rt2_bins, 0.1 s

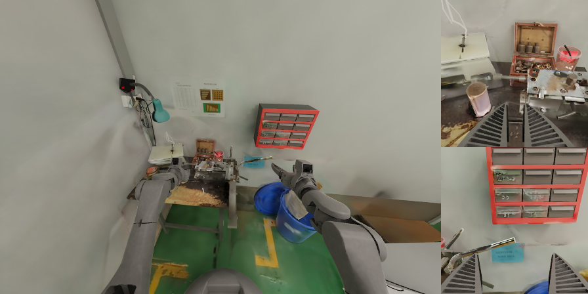R 550 -309 319, 94 -12 -31, -13 -99 0, 100. L 644 246 194, 82 1 -57, 1 -100 0, 22. Base. Camera 57 27 757, 84 0 -54, 0 -100 1

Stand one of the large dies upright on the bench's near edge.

0 128 128 128 128 128 128 44 128 128 128 128 128 128 208 132 128 128
